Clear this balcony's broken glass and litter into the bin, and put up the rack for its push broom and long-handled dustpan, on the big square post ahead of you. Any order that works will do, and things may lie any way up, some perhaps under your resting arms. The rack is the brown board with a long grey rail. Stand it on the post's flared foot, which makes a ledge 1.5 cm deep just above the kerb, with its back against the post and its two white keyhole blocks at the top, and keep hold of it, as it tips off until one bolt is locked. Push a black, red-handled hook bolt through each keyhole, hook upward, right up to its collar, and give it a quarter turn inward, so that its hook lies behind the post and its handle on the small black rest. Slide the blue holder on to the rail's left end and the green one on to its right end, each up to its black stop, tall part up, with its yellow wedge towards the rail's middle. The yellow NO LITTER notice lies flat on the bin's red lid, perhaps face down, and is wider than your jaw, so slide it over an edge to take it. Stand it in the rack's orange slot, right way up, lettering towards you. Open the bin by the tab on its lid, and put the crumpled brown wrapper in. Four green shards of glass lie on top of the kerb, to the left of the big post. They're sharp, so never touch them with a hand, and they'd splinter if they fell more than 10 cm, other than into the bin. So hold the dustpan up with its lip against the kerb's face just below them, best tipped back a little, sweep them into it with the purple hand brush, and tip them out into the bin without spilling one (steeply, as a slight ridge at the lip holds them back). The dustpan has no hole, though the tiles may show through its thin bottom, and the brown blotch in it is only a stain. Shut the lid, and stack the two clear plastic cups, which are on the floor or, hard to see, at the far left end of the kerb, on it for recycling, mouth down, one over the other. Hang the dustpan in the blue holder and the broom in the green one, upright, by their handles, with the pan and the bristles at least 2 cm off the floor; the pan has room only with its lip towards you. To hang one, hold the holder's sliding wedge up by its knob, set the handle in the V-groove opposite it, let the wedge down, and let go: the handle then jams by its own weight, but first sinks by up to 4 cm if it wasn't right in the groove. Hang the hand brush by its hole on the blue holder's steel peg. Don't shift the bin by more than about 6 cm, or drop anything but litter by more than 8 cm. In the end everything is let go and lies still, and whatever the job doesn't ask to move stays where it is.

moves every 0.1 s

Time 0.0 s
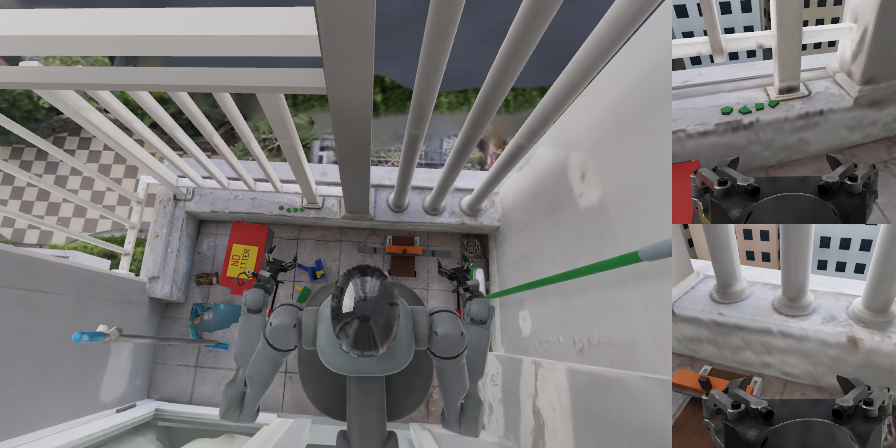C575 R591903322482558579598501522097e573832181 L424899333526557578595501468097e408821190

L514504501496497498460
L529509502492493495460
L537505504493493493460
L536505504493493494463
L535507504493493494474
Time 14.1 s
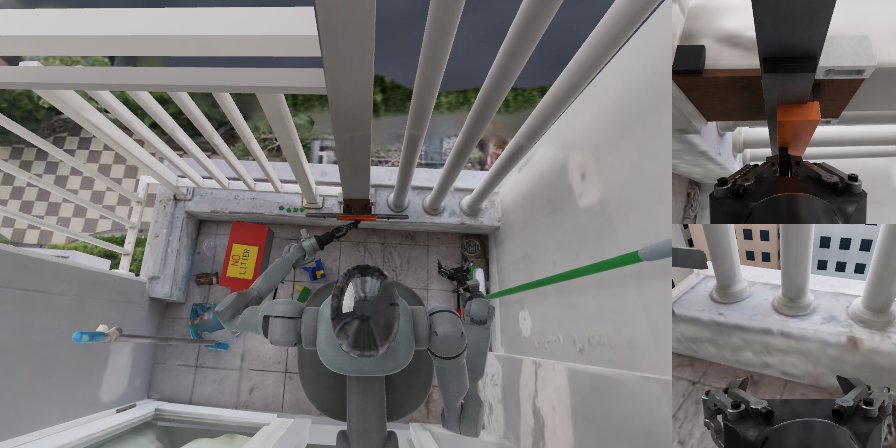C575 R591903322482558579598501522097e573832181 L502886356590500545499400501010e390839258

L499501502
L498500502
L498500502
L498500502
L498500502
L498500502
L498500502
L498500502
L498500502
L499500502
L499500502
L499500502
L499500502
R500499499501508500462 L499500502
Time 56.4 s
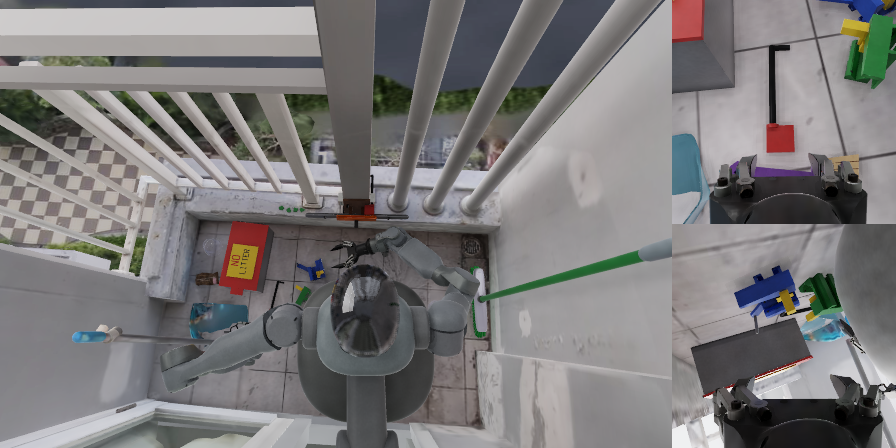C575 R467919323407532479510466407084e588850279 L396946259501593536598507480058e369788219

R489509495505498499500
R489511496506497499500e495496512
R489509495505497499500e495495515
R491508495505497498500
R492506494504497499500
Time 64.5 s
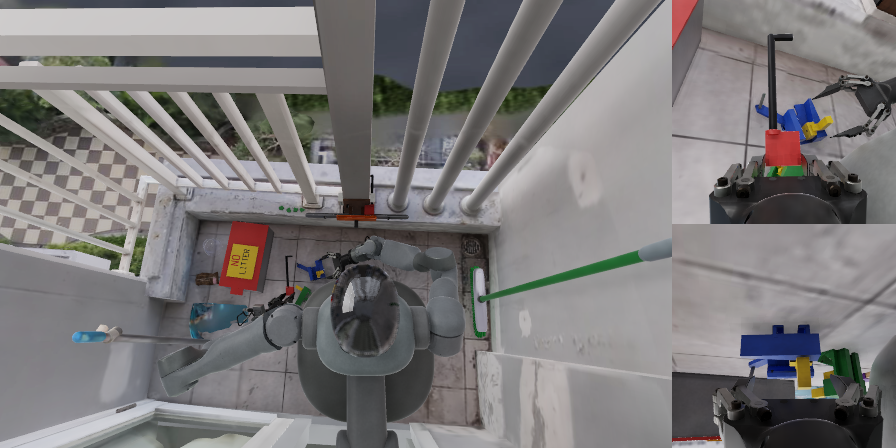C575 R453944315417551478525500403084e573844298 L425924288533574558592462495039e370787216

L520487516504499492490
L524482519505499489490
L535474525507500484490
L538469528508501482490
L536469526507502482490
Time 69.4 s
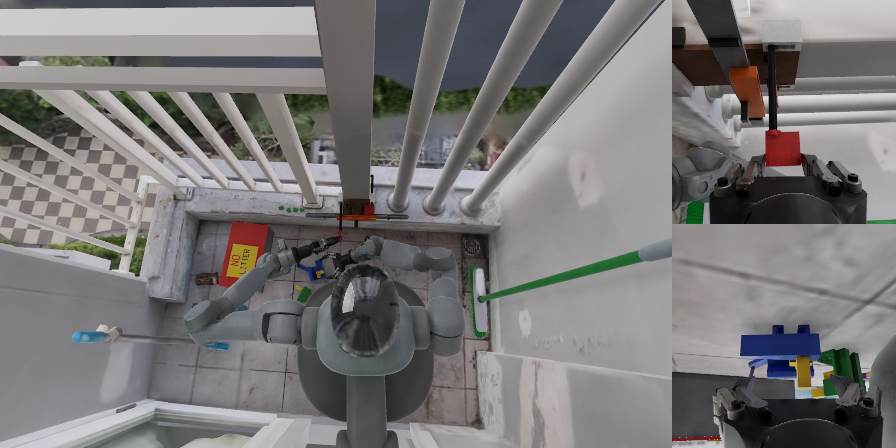C575 R453944315417551478525499403084e573844298 L483873336594501534501400500039e373817250

L500500519
L500500519500500501490e501501515
L501500519e499498517
L501500518501500505490
L501501517501500507490
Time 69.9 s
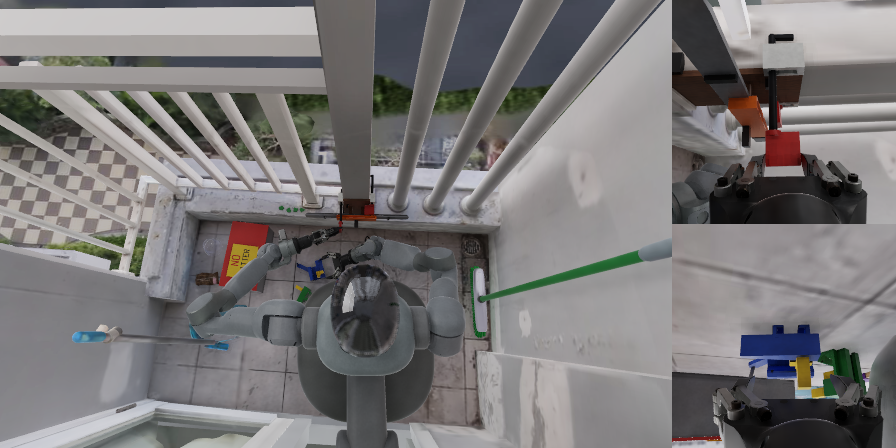C575 R453944315417551478525499403084e573844298 L483873346594505535505400500039e373818256

L501499517501500508490
L501499518500500508490
L501498518500500505490e498494515
L501498518e500497517
L500500518500500501490
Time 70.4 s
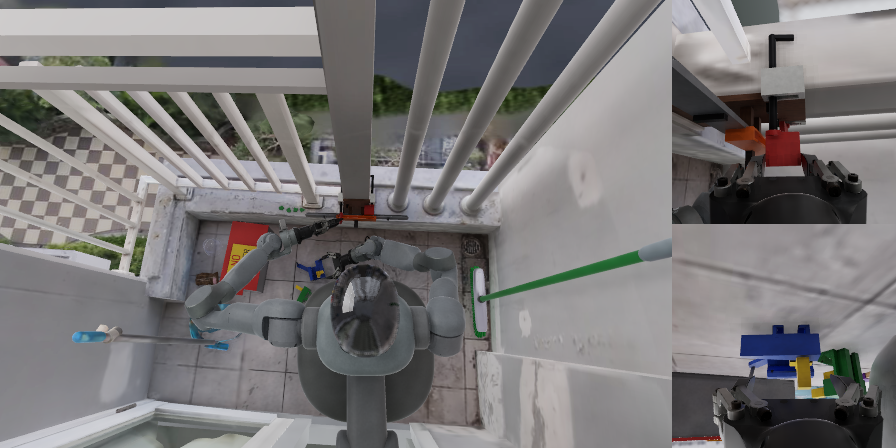C575 R453944315417551478525499403084e573844298 L484873355593513535514401499039e373816262

L500500519
L501500518500500501490
L501500518
L501499514e501497514
L501499510501500501490e499493514
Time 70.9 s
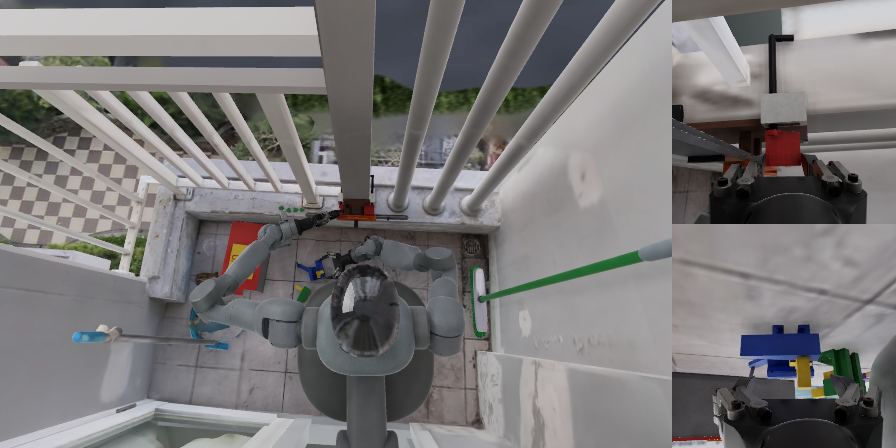C575 R453944315417551478525499403084e573844298 L484873362593514535515401500039e375818267

L500500507
L500500508
L501500505500500508490
L502500504500500516490e489477505
L502500503502500520490e488474506
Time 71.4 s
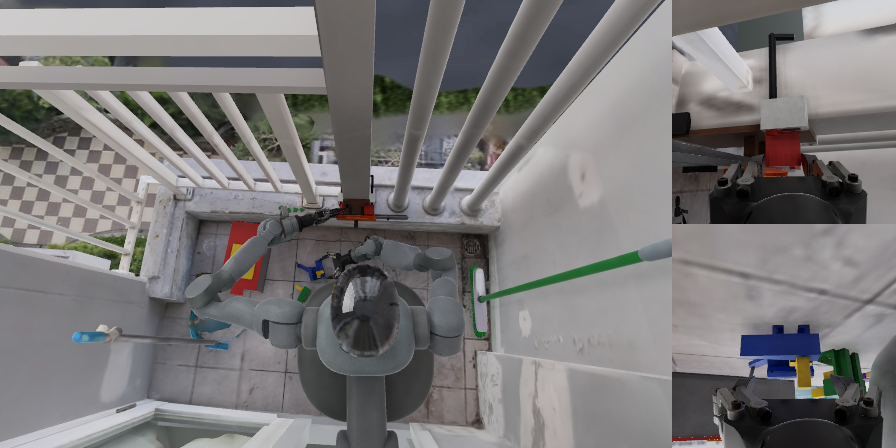C575 R453944315417551478525499403084e573844298 L485874364590529533531405499039e373812270

L502500503502499520490
L502500503502499520490
L502500503502500520490
L502499503502500519490
L501499503502499519490
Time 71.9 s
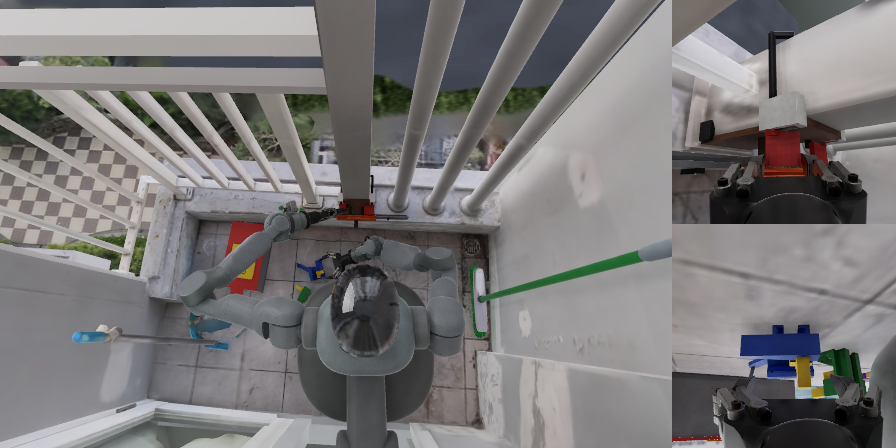C575 R453944315417551478525499403084e573844298 L485875364574558534562422497039e371806273

L501499502501499519490
L501499502501500519490
L502499502502500519490
L502499502502500519490
L502499502502500519490e515507529
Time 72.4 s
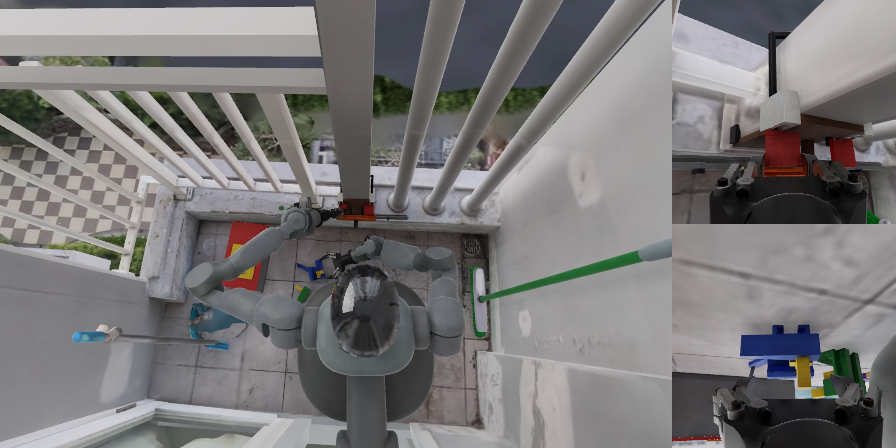C575 R453944315417551478525499403084e573844298 L485877364549580536586449497039e376809283

L502499502501501519490e518507532
L502499501501501519490
L502499502502500519490
L503499502502500519490
L503499502501501519490
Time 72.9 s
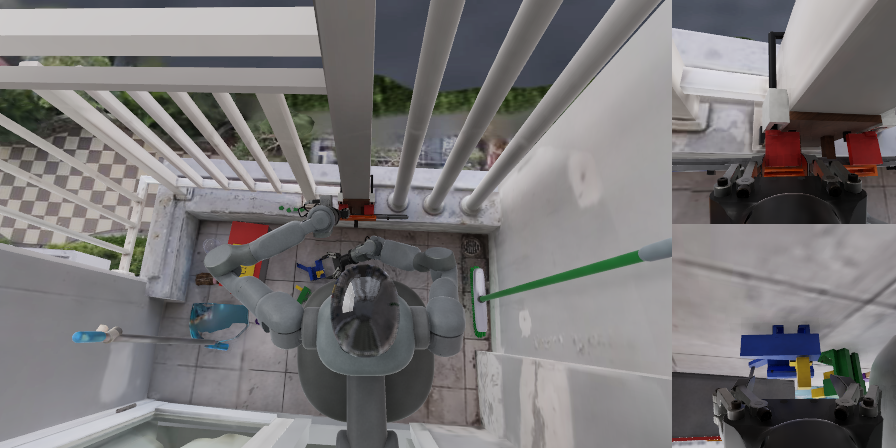C575 R453944315417551478525499403084e573844298 L484878364517591537598483496039e388814299

L503499502501501518490e530494540
L503499502501500518490e531485542
L503499502501501511490
L503499502501501503490
L502498502
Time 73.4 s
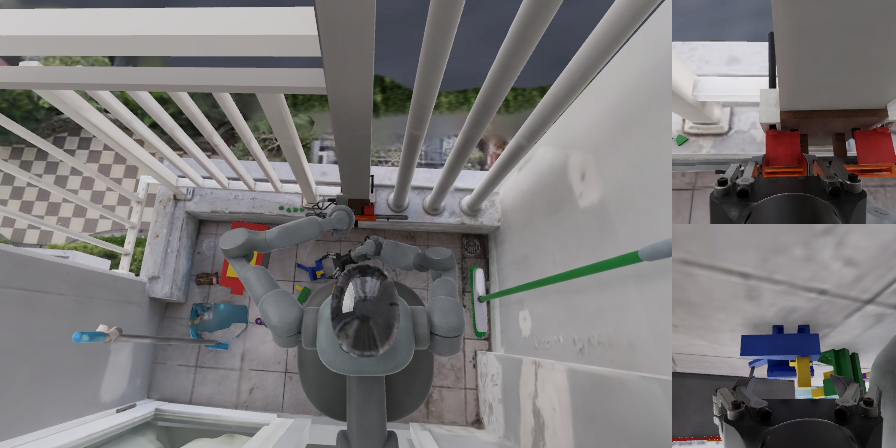C575 R453944315417551478525499403084e573844298 L484878364499593538600503496039e398811312

L502498502
L502498502
L502498502
L502498502
L502498502
L502498502
L502498502
L502498502
L502498502
L502498502
R513496507502501498500 L502498502501500499514
R526493515504501497500 L502498502501500499508
R529493517504501498500 L502498501501500500506e498483508
R530492515504502497500 L501490495e496475511
R530487513505502497500e531477511 L500479492
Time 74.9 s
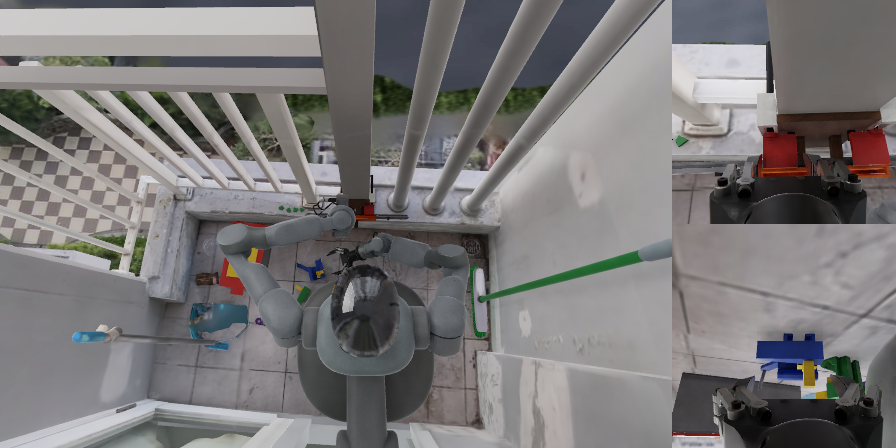C575 R464940321419556484523505403084e584838300 L485875364499592538600503496046e397805314

R527486513504502498500e526476512 L500479491
R530489507503501497500 L499485490499500499540e493479503
R533488505503501496500 L497489488499499498540e491477502
R530487508503501497500 L496491491500499499535
R528488507503500497500 L493509487497498497517
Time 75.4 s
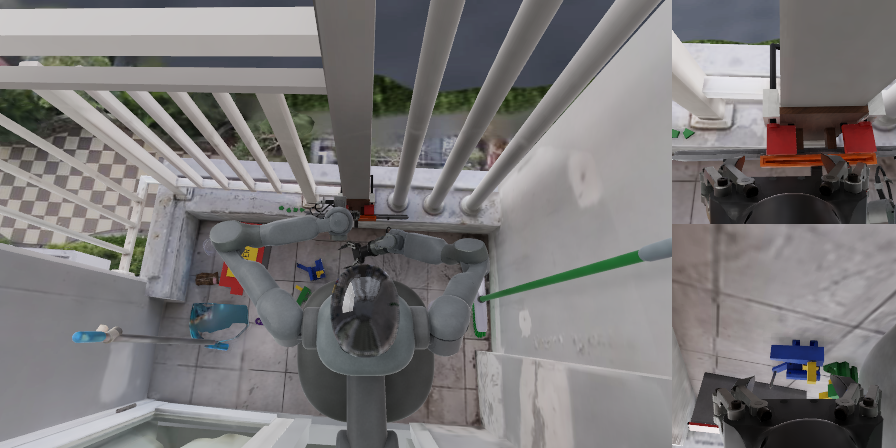C575 R477933325422561489521509403084e597828303 L484869359501593537600500497088e394797315

R529489504503500496500e521475506 L489524484495496494506e482494486
R531488505502500495500e521472507 L485531481494494494500e479493482
R521494500501500496500 L490518488497497498500
R520493499501500497500 L490517486496497497500
R525490499501500497500 L488523481493496494500
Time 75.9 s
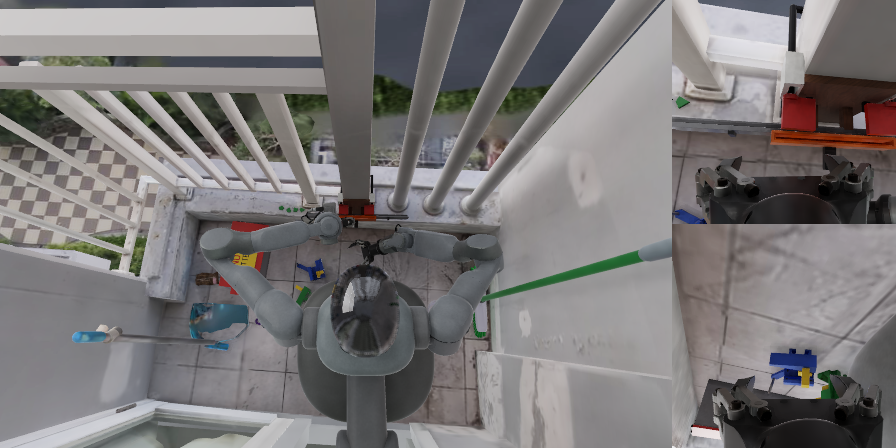C575 R489928327426566491522511403084e605819304 L479880352507595530599491505091e387796308

R531487503502500496500 L482528477491495494500e481497478
R520492500501500497500e511480504 L489517486495497497500e490495489
R507497500e501487508 L488518489494499499500
R502501497 L488524487490499499500
R500501498 L481532483488498499500
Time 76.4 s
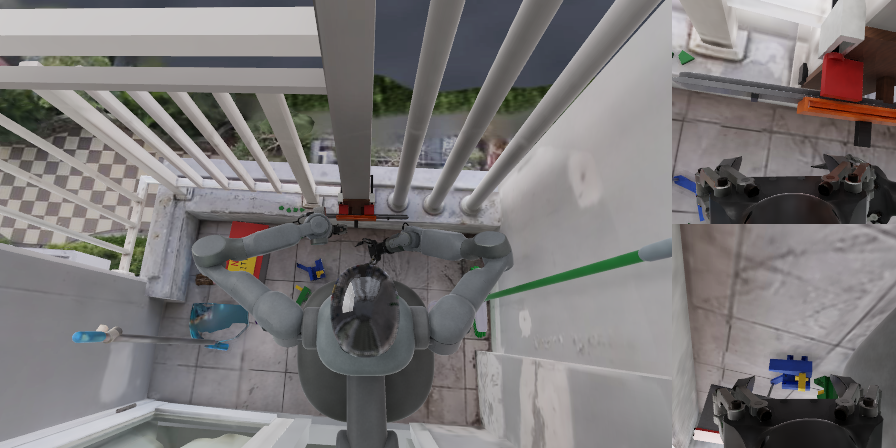C575 R495926327428569491522511403084e610813305 L473892344512598516599486510091e381796302

L488520491493499499500
L487520490493499501500
Re497494506 L489526486491500501500
Re497493507 L486533483489500501500
L491520490494500501500e501512496
